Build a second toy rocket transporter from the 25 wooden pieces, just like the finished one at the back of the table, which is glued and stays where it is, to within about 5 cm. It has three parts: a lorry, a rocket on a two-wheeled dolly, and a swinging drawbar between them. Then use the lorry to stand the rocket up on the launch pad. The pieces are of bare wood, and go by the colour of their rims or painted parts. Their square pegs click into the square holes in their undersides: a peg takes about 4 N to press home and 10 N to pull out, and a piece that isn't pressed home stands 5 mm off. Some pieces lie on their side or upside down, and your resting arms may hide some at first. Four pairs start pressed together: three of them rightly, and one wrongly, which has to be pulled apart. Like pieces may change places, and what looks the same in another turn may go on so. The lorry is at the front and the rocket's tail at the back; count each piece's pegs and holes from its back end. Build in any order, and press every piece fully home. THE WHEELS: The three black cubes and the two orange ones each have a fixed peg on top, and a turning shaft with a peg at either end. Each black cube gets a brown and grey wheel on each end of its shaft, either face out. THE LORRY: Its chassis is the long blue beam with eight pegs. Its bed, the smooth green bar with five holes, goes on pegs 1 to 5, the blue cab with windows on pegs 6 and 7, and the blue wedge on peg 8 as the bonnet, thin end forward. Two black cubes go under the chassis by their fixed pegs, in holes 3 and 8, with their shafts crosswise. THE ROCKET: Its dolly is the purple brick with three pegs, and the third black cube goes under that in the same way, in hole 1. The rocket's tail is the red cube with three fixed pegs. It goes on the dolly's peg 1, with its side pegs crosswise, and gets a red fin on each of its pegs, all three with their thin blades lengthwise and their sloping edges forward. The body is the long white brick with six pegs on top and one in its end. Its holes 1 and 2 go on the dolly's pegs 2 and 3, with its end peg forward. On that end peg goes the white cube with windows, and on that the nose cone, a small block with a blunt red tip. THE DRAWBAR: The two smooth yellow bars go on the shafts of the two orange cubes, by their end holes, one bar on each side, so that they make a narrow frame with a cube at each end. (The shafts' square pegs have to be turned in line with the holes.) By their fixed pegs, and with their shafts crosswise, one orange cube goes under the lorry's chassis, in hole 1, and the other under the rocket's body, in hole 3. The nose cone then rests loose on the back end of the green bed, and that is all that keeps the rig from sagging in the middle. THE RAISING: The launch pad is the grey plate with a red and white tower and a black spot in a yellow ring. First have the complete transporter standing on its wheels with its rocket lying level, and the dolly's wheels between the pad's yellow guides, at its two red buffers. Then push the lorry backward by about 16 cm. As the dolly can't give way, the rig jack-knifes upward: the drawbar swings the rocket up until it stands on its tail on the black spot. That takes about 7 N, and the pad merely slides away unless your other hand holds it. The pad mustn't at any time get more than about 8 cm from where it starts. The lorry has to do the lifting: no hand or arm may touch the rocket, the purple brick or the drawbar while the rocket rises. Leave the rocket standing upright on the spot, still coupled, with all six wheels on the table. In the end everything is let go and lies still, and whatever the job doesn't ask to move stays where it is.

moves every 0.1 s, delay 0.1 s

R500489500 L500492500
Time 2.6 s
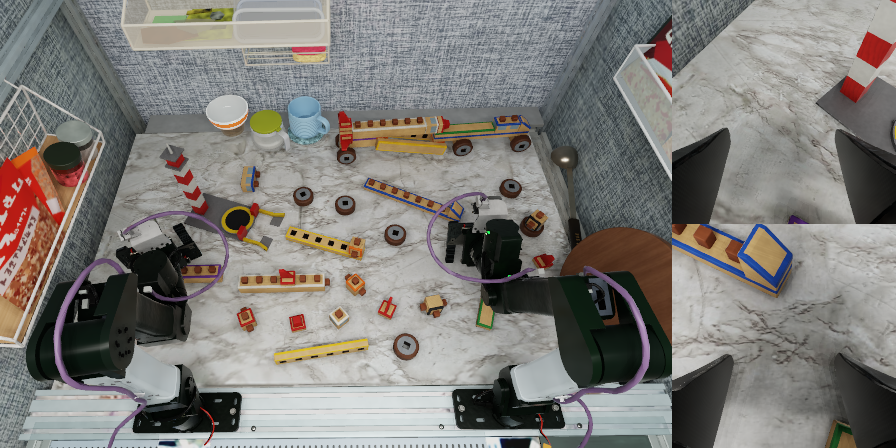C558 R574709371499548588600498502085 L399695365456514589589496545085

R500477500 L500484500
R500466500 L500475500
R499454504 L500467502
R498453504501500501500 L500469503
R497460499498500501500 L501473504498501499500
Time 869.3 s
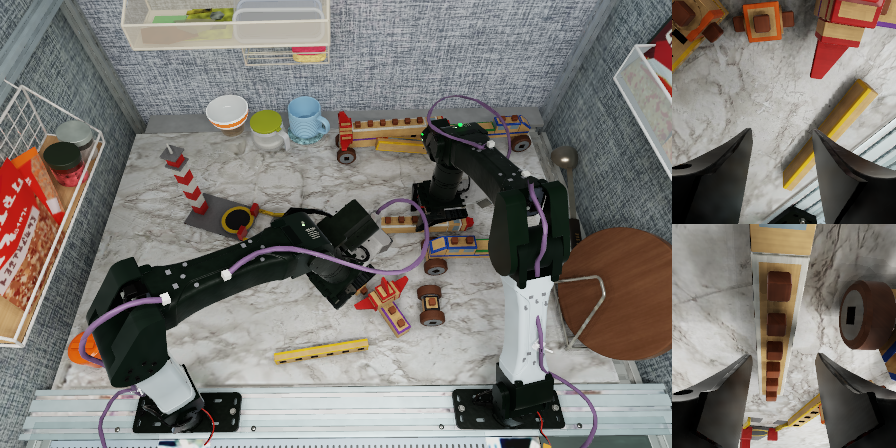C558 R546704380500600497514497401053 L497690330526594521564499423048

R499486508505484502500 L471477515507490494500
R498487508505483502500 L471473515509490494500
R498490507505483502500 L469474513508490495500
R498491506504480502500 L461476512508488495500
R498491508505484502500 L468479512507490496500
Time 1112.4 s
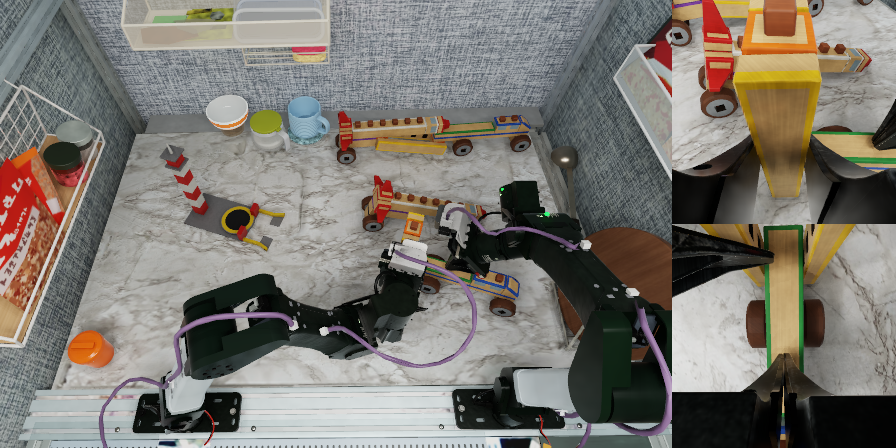C558 R554693345433571523533501594000 L534685351530506595595499470031

R503503496 L502507498499503502490
R502502496 L501507498499502502490
R502502496 L501507498499502502490
R502502496 L501507498499502502490
R502503496 L501507498499502502490
R502503496 L501507498499502502490
R502503496 L501507498499502502490
R502502496 L501507498499502502490
R502503496 L501507498499502502490
R502502496 L501507498499502502490
R501502496 L501506498
R500502497 L499505499
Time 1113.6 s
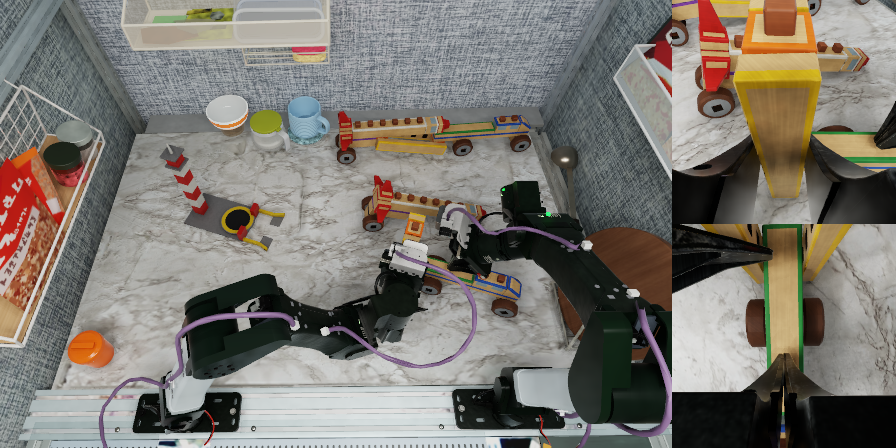C558 R555694345435572523534501594000 L535685351531506595595499469031

R499501497 L499505499
R498501497 L499505499
R498501497 L498505499
R499501497 L498505499
R499501497 L498505499
R498501497 L499505499
R499501497 L498505499
R499501497 L498505499
R499501497 L498505499
R500503495 L499505499
R501505494497499501500 L498505499
R500505494497499501500 L499503499
R500505494497499501500 L499501499
R500505494497499501500 L499499499
R500505494497499501500 L499497499499500500490
R500505494497499501500 L499495499
R500505494497499501500 L499493499
R500505494497499501500 L499491499
R501505494497499501500 L500490499500500499490
R500505494497499501500 L500490499
R500505494497499501500 L500490499
R500505494497499501500 L500490499
R500505494497499501500 L500490499
R500505494497499501500 L499490499
R500505494497499501500 L499490500
R500505494497499501500 L499490500
R500505494497499501500 L498490501
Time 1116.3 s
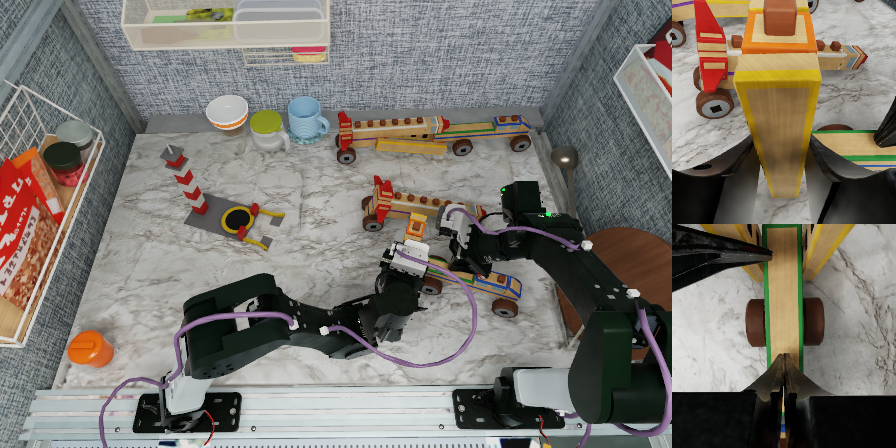C558 R555694345435572523534501594000 L535685351533506594594500467031

R500505494497499501500 L498490501
R500505494497499501500 L498490501
R500505494497499501500 L498490501
R500505494497499501500 L498490501
R500505494497499501500 L498490501
R500505494497499501500 L498490501
R500505494497499501500 L498491501
R500505494497499501500 L498490501
R501505494497499501500 L499491500
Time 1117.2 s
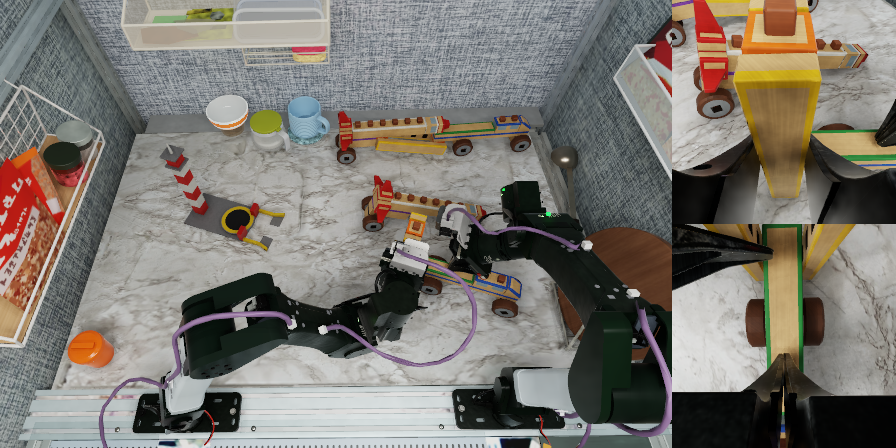C558 R555694345435572523534501594000 L535685351533507594594501467031

R501505494497499500500 L499491501
R501505494497499500500 L500491501501499497490
R500505494497499501500 L500491500501499497490
R501505494497499501500 L500491500501499497490
R501505494497499500500 L500490501501499497490
R501505494497499501500 L500489501501499497490
R501505494497499501500 L500488501501499496490
R500505494497499501500 L500487501501499496490
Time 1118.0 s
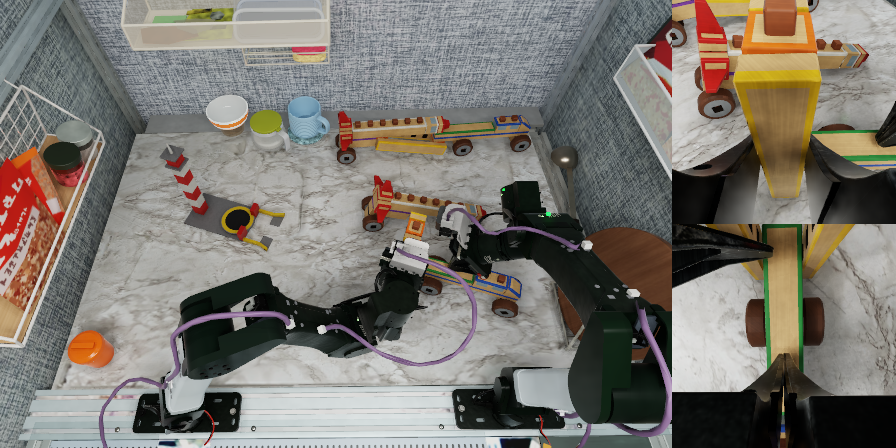C558 R555694345435572522534501594000 L535685351533508594594501467031

R501505494497499500500 L501487501502499496490
R501505495497500500500 L501487501502499496490
R501505495497500501500 L501487501502499496490
R501505495497500501500 L501487501502499496490
R501505495497499500500 L501487501502499496490
R501505494497500500500 L501487501502499496490
R501505495497500501500 L501487501502499496490
R501505495497500501500 L501487501502499496490
R501505495497500500500 L501487501502499496490
R501505495497500500500 L501487501502499495490
R501505495497500500500 L501488501502499495490
R501505495497500501500 L501488501502499496490
R501505495497500500500 L501488501502499496490
R501505494497500500500 L501488501502499496490
R501505495497500500500 L501488501502499496490
R501505495497500501500 L501488501501499496490
R501505494497500501500 L501489501501499496490
R501505494497500500500 L501489501501499496490
R501505494497500500500 L501489501501499496490
R501505495497500501500 L501489501501499496490
R501505495497500500500 L501489501501499496490
R501505495497500500500 L501489501501499496490
R501505494497500501500 L501490501501499496490
R501505495497500500500 L501490501501499496490
R501505495497500500500 L501490501502499496490
R501505495497500500500 L501491501501499497490
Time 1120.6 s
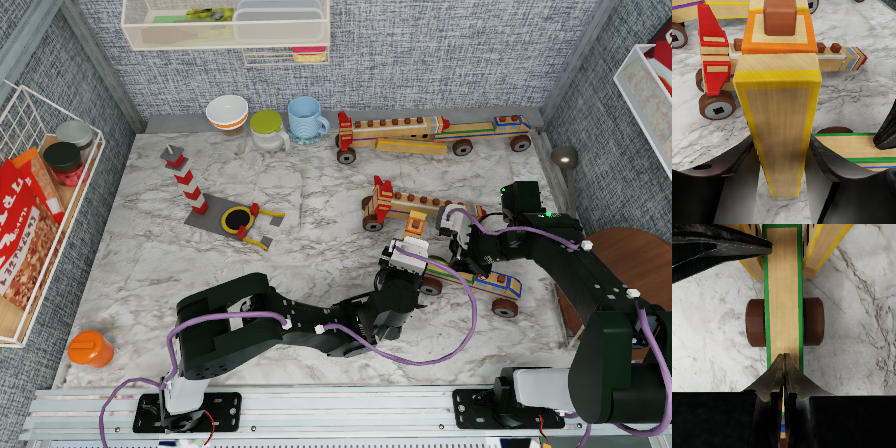C558 R555694345435572522533501594000 L534683351533507594594499467031

R501505494497500500500 L502494501
R501506494497500500500 L502495501
R501506494497500500500 L502495501
R501506494497499500500 L502495501501499497490
R501506494497500500500 L502495501501499497490
R501506494497500500500 L502495501501499497490
R501506494497500500500 L502495501501499497490
R501506494497500500500 L502495501501499497490
R501506494497500500500 L501495501
R501506494497500500500 L502495501
R501506494497500500500 L500498500501500499490
R501506494497500500500 L500500499500500500490
R501506494497499500500 L498507499499500502490
R501506494497499500500 L497514499498501505490
R500501497498500500500 L497514499498501505490
R500496500500500500500 L497514499499501505490
R500491500 L497514499499501505490
R500487500 L497514499499500504490
R500486500 L497513499498500504490
R503481500 L498507500499500502490
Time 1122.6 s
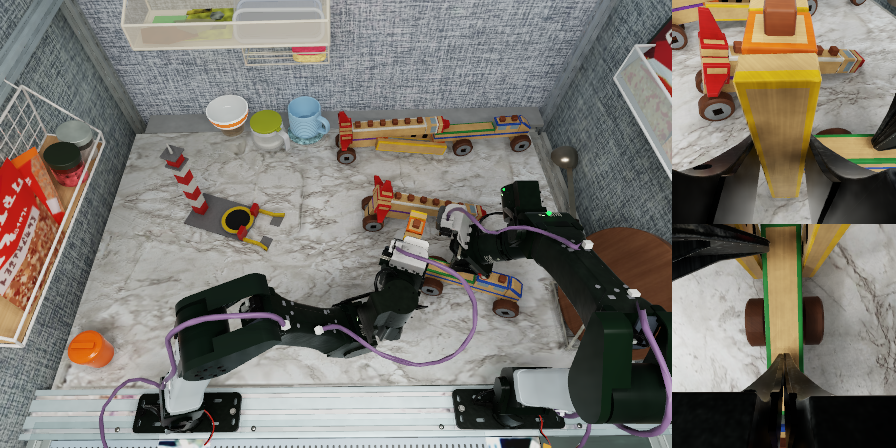C558 R556693344437574522534502594000 L535682350533506594594498467031

R505476499 L498502501500500501490
R503477500502499503500 L497503502
R500478501503499504500 L496506502
R496481503505498505500 L495511502499499504490
R495483504505498505500 L495514501499500505490
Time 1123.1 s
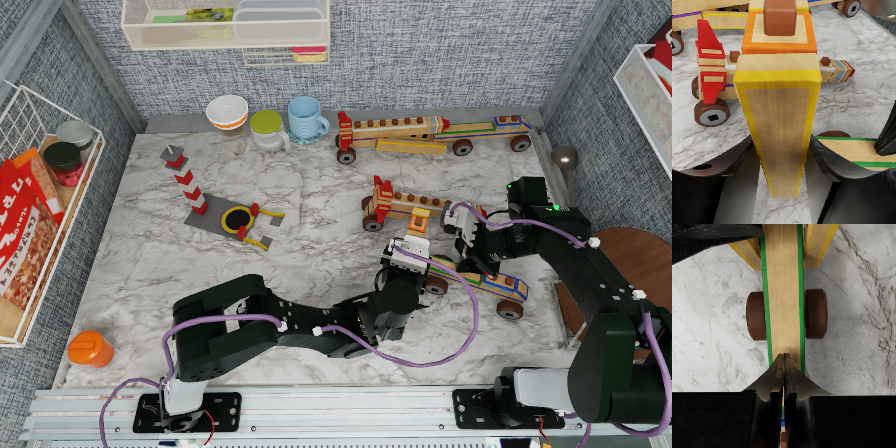C558 R559692343439576520536504593000 L536679350534504594594495466031

R494483504505498505500 L495514502499499505490
R494483505505498505500 L495514503499499505490
R494483505505498505500 L495514502499499505490
R494483505505498505500 L495514502499499505490
R494483505505498505500 L495514502499500505490
R494483505505498505500 L495514503499499505490
R494483505505498505500 L495514503499499505490
R494483506506498505500 L495515502498500505490
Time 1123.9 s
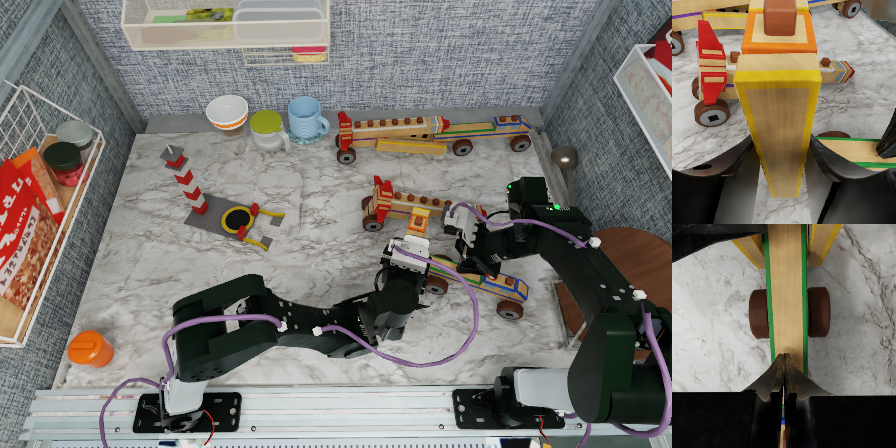C558 R559691342439577519535505593000 L536679350533504594594495467031

R494484508507498505500 L495516501498500506490
R493486510507498505500 L495518501498500506490
R493488511507499505500 L495521501498500507490
R493488511507499505500 L495522502498500507490
R493489511507499505500 L495523501498500507490
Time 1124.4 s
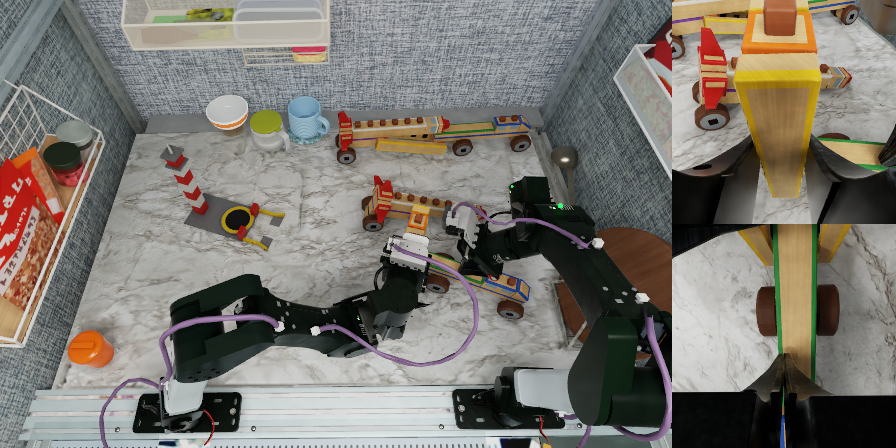C558 R559690341439577518535506593000 L536677350533503594594494467031

R493489511507499505500 L495523501498500507490
R493489511507499505500 L495523501498500507490
R493489511507499505500 L495523502498500507490
R493489511507499505500 L495523502498500508490
R493489511507499505500 L495523501498500508490
R495491510506499504500 L495523501498500508490
R497494509504499502500 L495523501498500508490
R499496507503500501500 L495524501498500508490
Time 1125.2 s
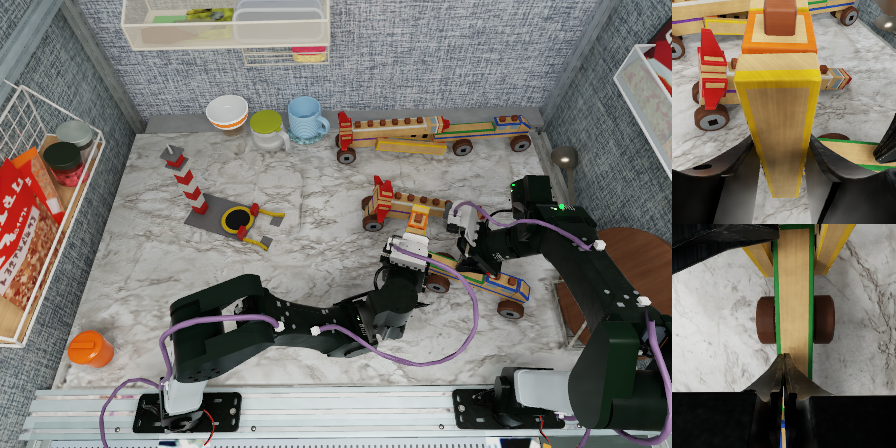C558 R558688342436574520534504594000 L536677350533502594594493467031

R499497506 L495523501498500508490
R499498505 L495523501498500508490
R499498505 L495524501498500508490
R499498504 L495524501498500508490
R499499504 L495524501498500508490
R499498504 L495524501498500508490
R499498504 L495524501497500508490
R499499504 L495523501498500508490
R499499504 L495524501498500508490
R499499504 L495524501498500508490
R499499504 L495524501497500508490
R500500500500500500500 L500500500500500500490
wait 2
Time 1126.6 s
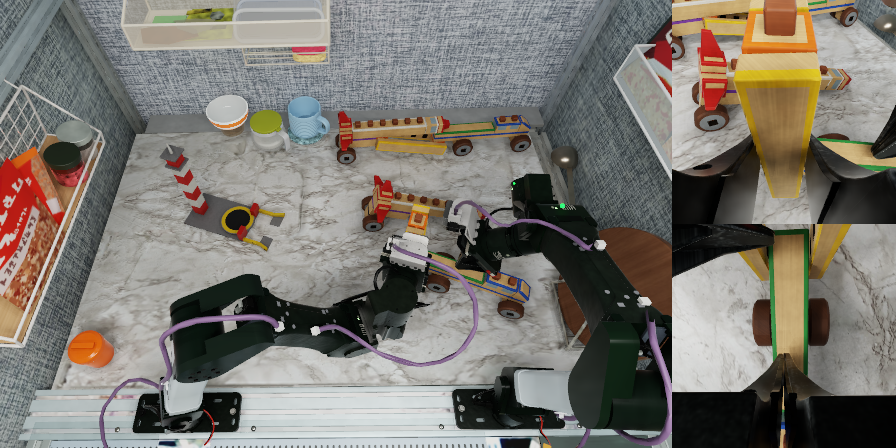C558 R558688343436574521534502594000 L536676350533502594594492467031

hold
L499503501
L499504500
L499504500
L497507501
L496510502499500503490
L494513502499500503490
L492517503498500504490
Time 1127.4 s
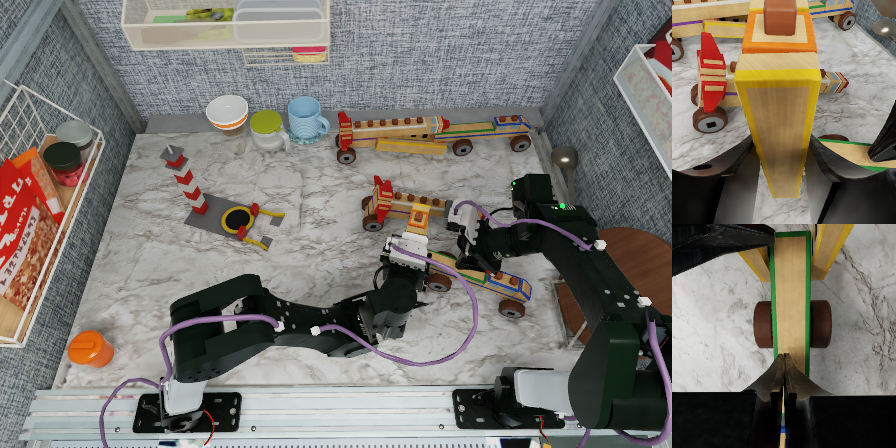C558 R558688343436574521534502594000 L536676350533501594594492467031

L490521503498501505490
L489524503498501506490
L488525504498501506490
L487527504497501506490
L487528504497501507490
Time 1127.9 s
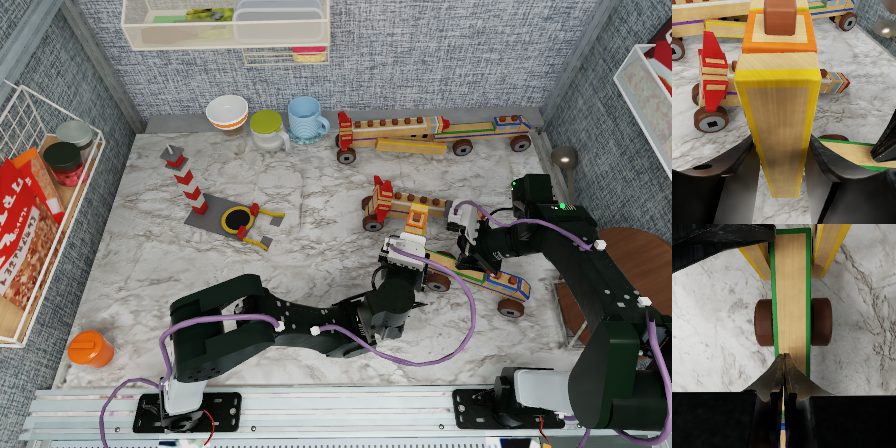C558 R558688343436574521534503594000 L535676350533501594594491467031

L489527503497501507490
L490526503497502507490
L491526503497502506490
L491526502497502506490
L491525502498502506490
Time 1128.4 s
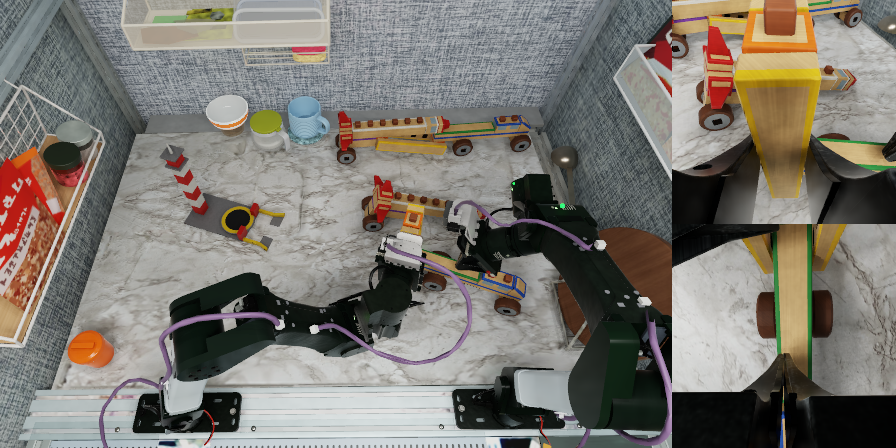C558 R558688343436574521534503594000 L534678351533502595594492468031

L492524501498502506490
L493524501498502506490
L493524501497502506490
L493524501497502507490
L493525501497502507490
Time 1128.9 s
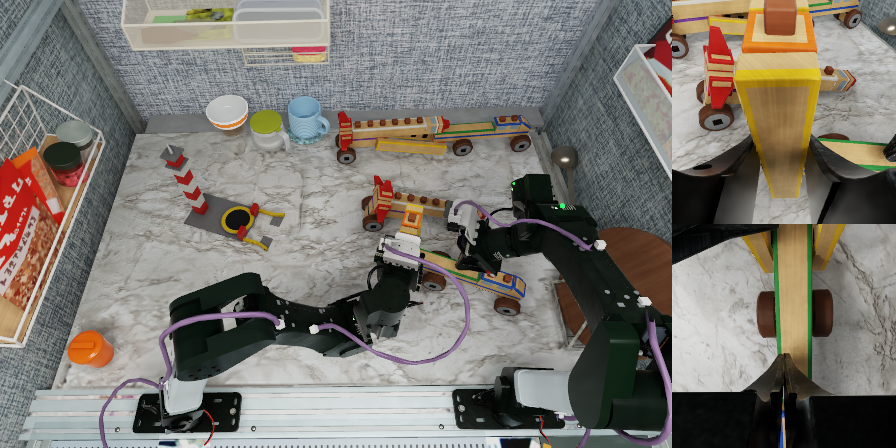C558 R558688343436574521534503594000 L534678351533501594594491468031

L493525501497502507490
L493525501497502507490
L493525501497502507490
L493525501497502507490
L493525501497502507490
L494523501497501507490
L497518499498501505490
L501513498498502504490
L502512497499502503490
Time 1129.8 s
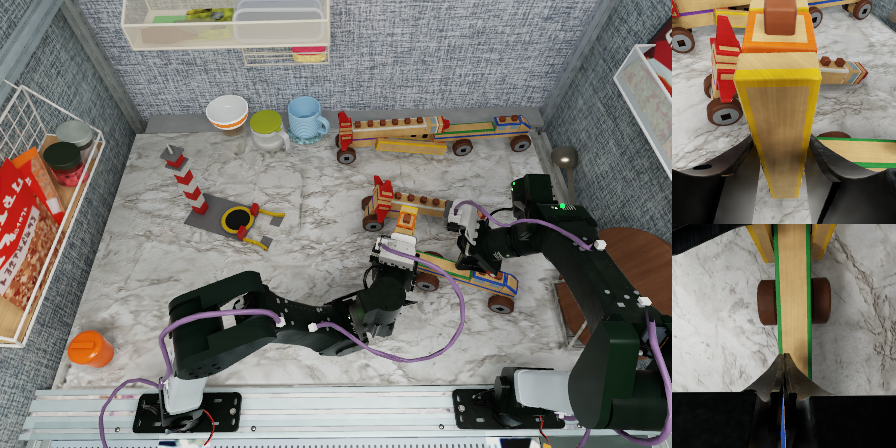C558 R558688343436574521534503594000 L531681352532503595595494468031

L502512497499502503490
L502512497499502503490
L502511497499502503490
L502511497499502503490
L502510497499502503490
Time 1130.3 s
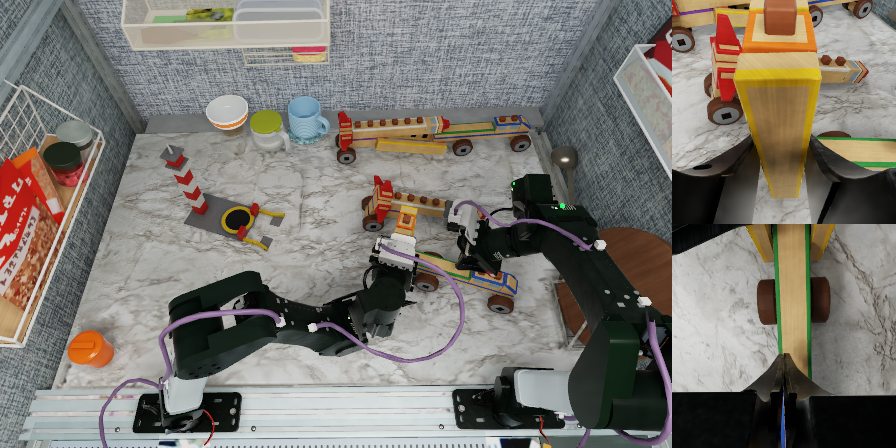C558 R558688343436574521534503594000 L531681352532504595595494468031

L502510498499502503490
L502509498499502502490
L502509498499501502490
L502509498
L503509497499501502490
L503509497499501502490
L503509498
L502509498
L503509498499501502490
L503509497499501503490
L502509498499501502490
L503509498
L503509497499501503490
L503509497499501503490
L503509497499501502490
L502509498
L503509498499501502490
L503509497499501502490
L503509498499501502490
L502509498499501503490
L503509497499501502490
L503509497499501502490
L503509498499501502490
L503509498499501502490
L503508497
L503509498
L502509498499501502490
L503509498499501502490
L503509497499501503490
L503509497499501502490
R500488504500499500540 L503509498
R500476508500498500540 L502509498499501502490
R500478522500495500540 L502509498499501502490
R501491533499491500516 L503509498499501502490
R500508536496489501512 L503509497499501502490
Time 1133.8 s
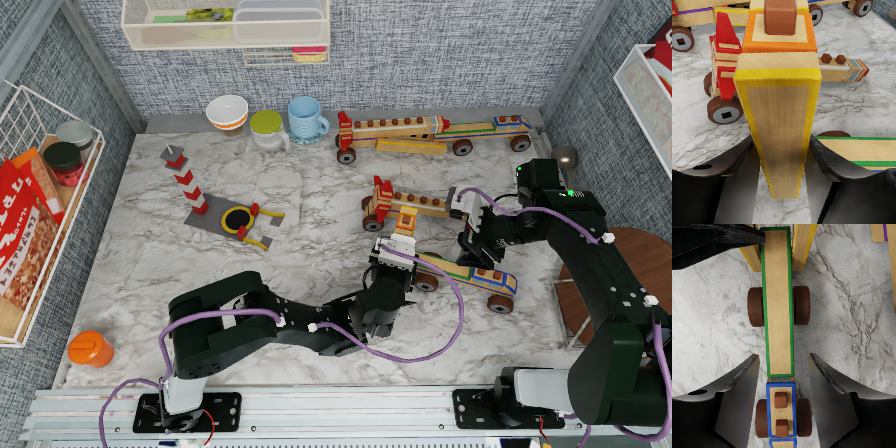C558 R558680348436573523532499595045 L531681352532504595595495468031

R501514538496487501505 L503509498
R500510539498487502500 L502509498
R500506541500487502500 L503508497499501502490
R500506540500487503500 L503508497
R500508539499487503500 L503509498499501502490
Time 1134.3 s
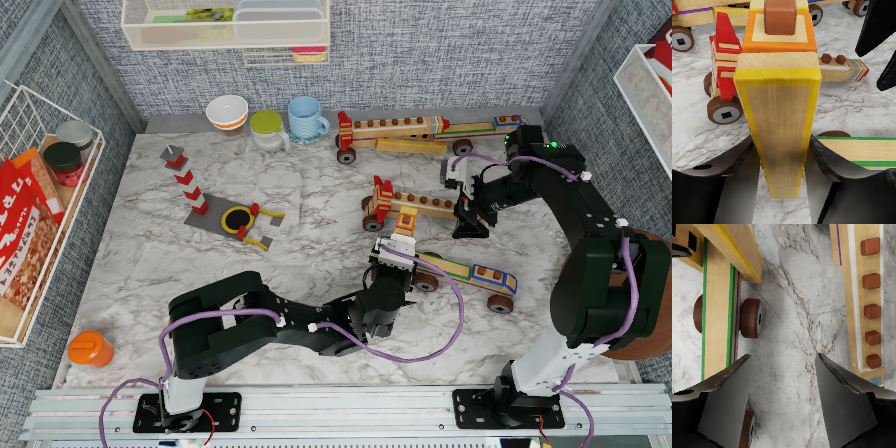C558 R558683368433573513518499598053 L531681352532504595595495468031

R500509532498488503500 L502508498
R499509529497488504500 L503509498499501502490
R499509524497489504500 L503509497499501502490
R499507515496492504500 L503508497499501502490
R499508510496493503500 L502509498499501502490
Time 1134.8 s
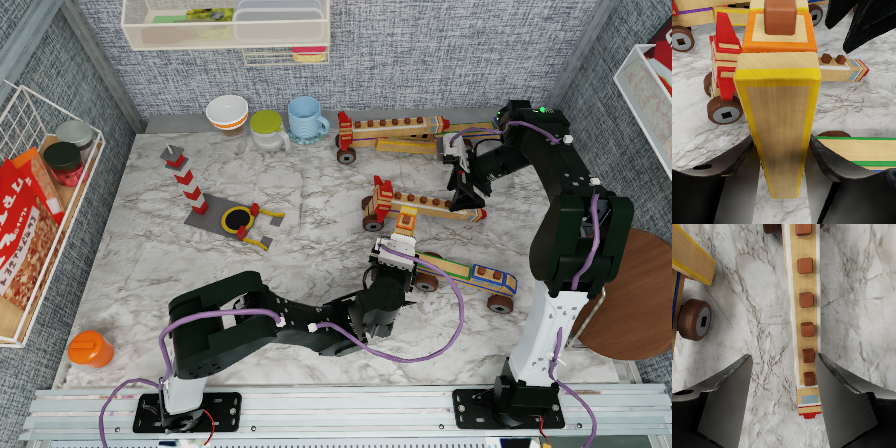C558 R558684383430571507507497600053 L531681352532504595595495468031

R498508507495494503500 L503509498499501502490
R498506506496495503500 L503509497499501502490
R497512504495495503500 L503509497499501502490
R496515499494496503500 L502509498499501502490
R496515500495497503500 L503508498
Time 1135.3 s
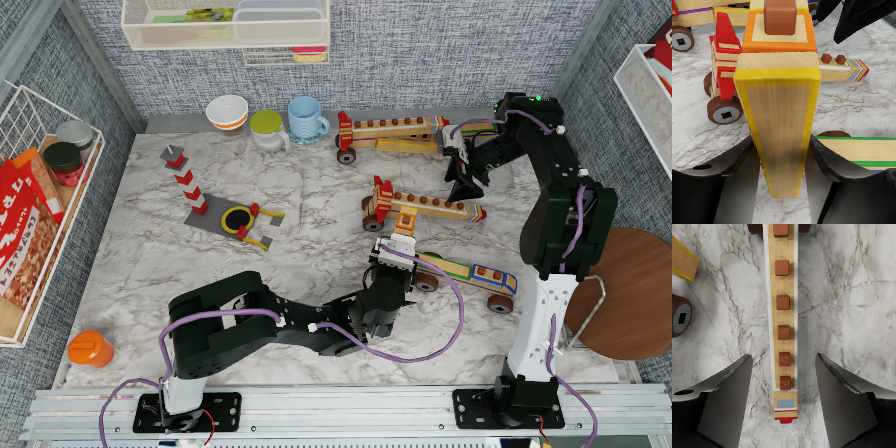C558 R558685389429570503501497600053 L531681352532504595595495468031

R496515500496497502500 L503509497499501502490
R495515499496498502500 L503509497499501502490
R494515498497498502500 L503509498499501502490
R494516497497499502500 L503509498499501502490
R495517497497499502500 L503508498499501502490
